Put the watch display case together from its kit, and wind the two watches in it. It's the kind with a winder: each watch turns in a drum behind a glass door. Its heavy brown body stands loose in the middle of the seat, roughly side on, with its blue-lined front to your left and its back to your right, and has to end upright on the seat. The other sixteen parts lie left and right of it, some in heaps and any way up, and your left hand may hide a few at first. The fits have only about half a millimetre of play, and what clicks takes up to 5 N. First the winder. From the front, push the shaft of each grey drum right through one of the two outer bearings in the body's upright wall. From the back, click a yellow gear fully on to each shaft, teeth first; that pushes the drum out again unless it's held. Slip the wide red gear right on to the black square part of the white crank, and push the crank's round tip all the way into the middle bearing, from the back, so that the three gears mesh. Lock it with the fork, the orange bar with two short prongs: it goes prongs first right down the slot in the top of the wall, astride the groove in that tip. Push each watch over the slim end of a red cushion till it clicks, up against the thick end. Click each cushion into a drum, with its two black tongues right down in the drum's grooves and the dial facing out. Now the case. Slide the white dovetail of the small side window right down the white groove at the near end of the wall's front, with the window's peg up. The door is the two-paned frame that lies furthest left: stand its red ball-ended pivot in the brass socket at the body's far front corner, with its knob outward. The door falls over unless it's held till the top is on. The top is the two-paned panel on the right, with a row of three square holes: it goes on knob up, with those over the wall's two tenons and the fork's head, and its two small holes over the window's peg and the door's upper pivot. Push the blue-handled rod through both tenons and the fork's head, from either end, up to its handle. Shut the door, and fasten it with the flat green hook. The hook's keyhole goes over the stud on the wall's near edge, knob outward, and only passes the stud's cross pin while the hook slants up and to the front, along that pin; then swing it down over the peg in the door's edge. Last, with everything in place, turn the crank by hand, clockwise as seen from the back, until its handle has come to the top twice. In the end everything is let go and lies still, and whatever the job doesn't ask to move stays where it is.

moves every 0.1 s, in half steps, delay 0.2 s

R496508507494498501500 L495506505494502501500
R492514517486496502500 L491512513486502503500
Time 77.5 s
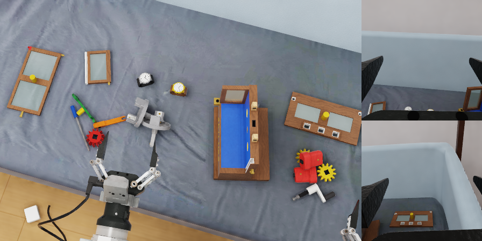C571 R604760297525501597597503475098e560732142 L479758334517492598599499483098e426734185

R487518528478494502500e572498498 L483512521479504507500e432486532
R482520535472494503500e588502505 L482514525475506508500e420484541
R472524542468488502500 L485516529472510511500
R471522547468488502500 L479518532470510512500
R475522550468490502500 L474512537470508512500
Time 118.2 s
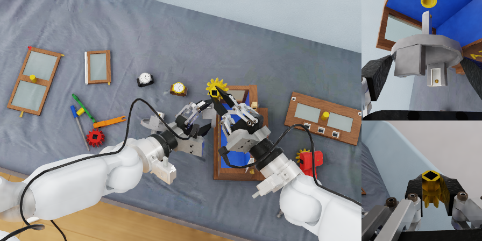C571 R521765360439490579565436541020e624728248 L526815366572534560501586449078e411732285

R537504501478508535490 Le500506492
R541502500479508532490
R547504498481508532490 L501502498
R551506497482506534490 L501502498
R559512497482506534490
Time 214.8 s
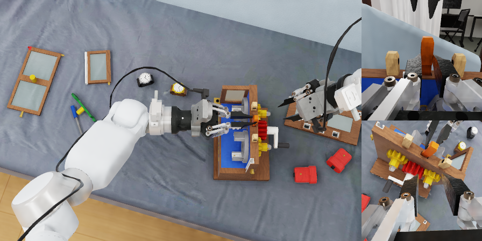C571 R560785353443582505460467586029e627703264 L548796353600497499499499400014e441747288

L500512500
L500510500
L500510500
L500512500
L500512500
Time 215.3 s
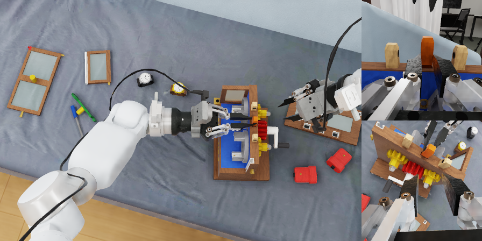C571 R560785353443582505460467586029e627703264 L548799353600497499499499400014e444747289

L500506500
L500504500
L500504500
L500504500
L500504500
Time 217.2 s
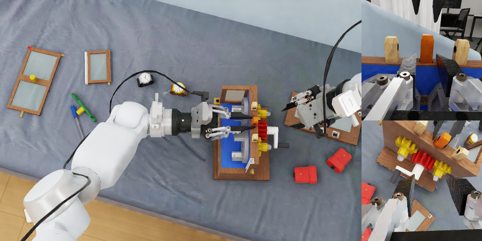C571 R565792351451587504455470584047e627703264 L548800353600497499499499400024e446747289

R540552478503492481500 L473500501
R546558476503492479500 L465500501
R527536483501496487500 L480496501
R525536483503496487500 L480498503502500501500
R539544484505494480500 L476498504
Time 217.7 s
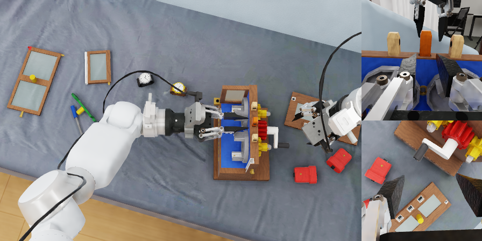C571 R575804347466594505446476580063e629704262 L544801353600498498498499400024e444747289

R547558474502494477500 L468500504505502503500
R526536481500496485500e501516489 L480498503
R524534481501496487500e501518489 L485498506505502505500
R537542484504496483500 L487498507508504508500
R548554478505494478500 L484498510509504512500
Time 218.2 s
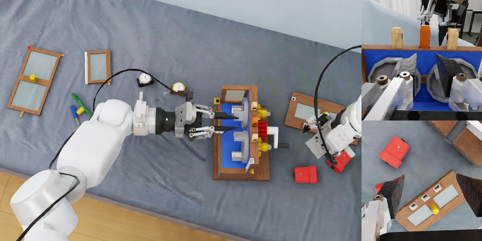C571 R584814343480598507439482577063e629706260 L539802353600500497497501400024e440746289

R526536481501496487500 L489496507506504507500
R526536481501496487500 L487496505509506510500e488496501
R540542486504494483500 L482502509514506515500e480490503
R542552477501494481500 L477494516516506514500
R543552475503494481500 L470502514518510520540
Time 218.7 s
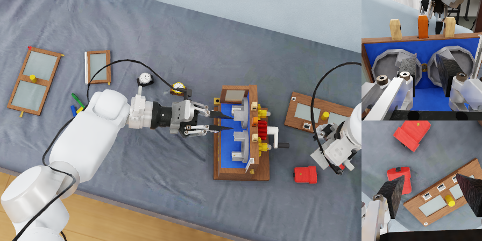C571 R595825340497599511433490574063e630708258 L535803354599513493492509401024e435743291

R546552478503494481500 L469504516521512526540
R535544477502496485500 L466504519523512527530
R529534484501498487500 L466504519523512527511
R512518491500498494500 L466504519523512527500
R501508496e497512497 L466504519523514527500e477478508
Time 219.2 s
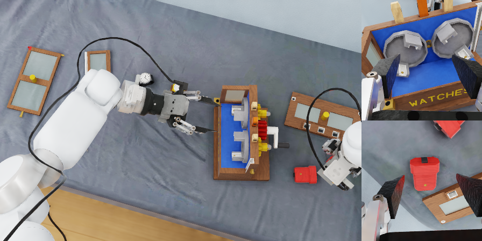C571 R606835336511598514430498571063e629711257 L526807358592537488478523405064e428737294

R498504499 L466506521523514527500e482482509
R496502499 L469504524523512527500
L469506524523512527500
L470508522523512527500
L470512522523512527500
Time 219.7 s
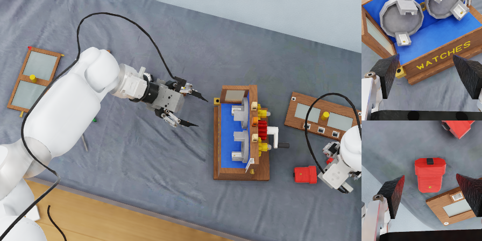C571 R606836336512598514429499571063e629712257 L517811362579560488462532413064e423732296

L470510522521514528500
L469512524521514528500
L470512526523514527500
L471514524521512528500
L473514523521512528500
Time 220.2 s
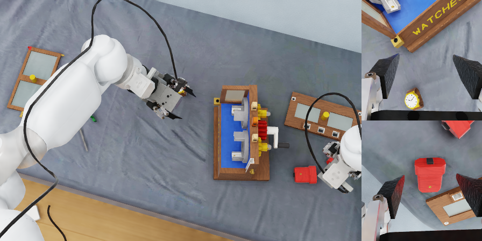C571 R606836336512598514429499571063e629712257 L508816368559581495444536426064e420726300

L473514525523514525500
L471516526521514526500
L470518526521512528500
L474518527521512528500
L479520524521514528500
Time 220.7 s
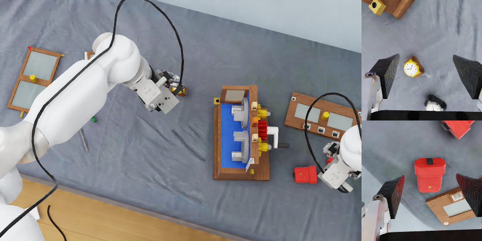C571 R606836336512598514429499571063e629712257 L498822375536593507427533440064e420723302

L478522526521514528500
L478522526521514528500
L478524526521514528500
L478526528520514528500
L478528528519512526500
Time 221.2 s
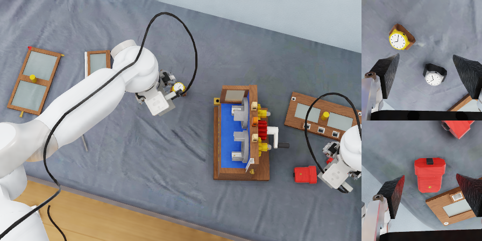C571 R606836336512598514429499571063e629712257 L489828383512596524414522454064e423723304

L488516518512506515500e516512500
L489514513510506514500e514514498
L486516516512506515500
L487522514510506516500
L495516503504504509500
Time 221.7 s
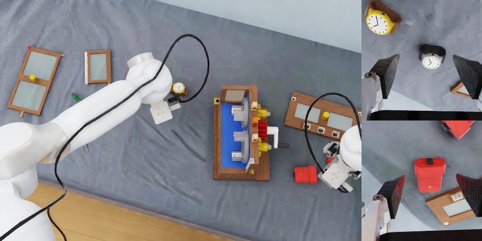C571 R606836336512598514429499571063e629712257 L483833391495592539407510465064e428725305

L495510505504504507500
L492508510506504507500
L494510508506504509500
L494510508506504509500
L499508502
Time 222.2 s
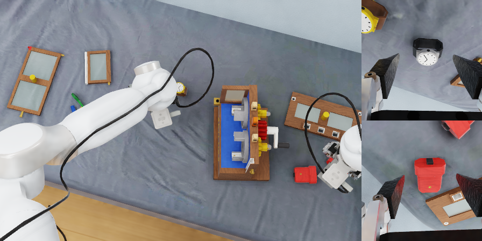C571 R606836336512598514429499571063e629712257 L481835393490589544405505469064e431726306

L497508503503502503500
L495508505503502505500
L494508501503502505500
L500506500
L501504498
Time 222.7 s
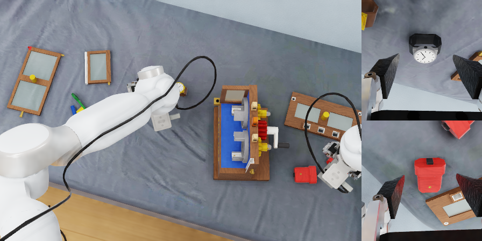C571 R606836336512598514429499571063e629712257 L479837395486586548404501471064e433727306

L503502497
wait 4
R503514503 L500512506500498500500
R504530507 L500524515498496500500
R503538505 L496530517
R503538503498500499500 L494528518
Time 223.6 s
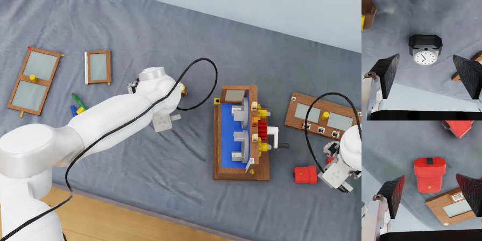C571 R606838336512598514429499571063e628713257 L479839396486586548404500471064e435728306

R504534501 L492522517
R503528503 L491520515
R504524499 L493518512
R502520500 L494514510
R500514500500500500460 L496508507500498500460
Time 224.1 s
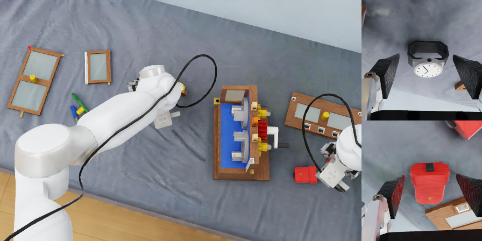C571 R607845338513598513429500571063e624717260 L479845399485587548405500470064e441730307

R500506500500500500460 L499502502500498500460
R500502498500500500460 L500500502500500500460
R500502498500498500460 L500498502500500500460
R500502498500498500460 L500498502500500500460
R500502498500500500460 L500498502500500500460
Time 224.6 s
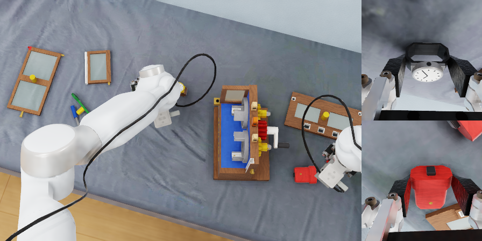C571 R607847338513598513429500571046e623718260 L478847400484587547405500469047e443730307

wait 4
R500488498 L500486500
R500474498 L500474500
R502454501 L501456504
R503444505 L500446502
R502446508 L501450504
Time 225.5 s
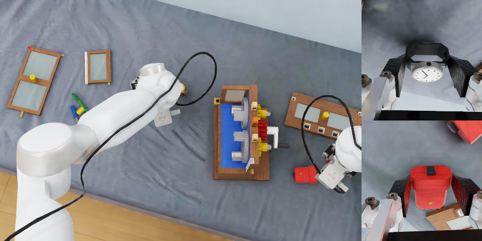C571 R607845337513598513429500570046e624717260 L478844400484587547405499469047e441729307

R502452508 L502458501
R501470506 L500476500
R502484508 L500490502
R501494504e500506494
R501494504e500506494
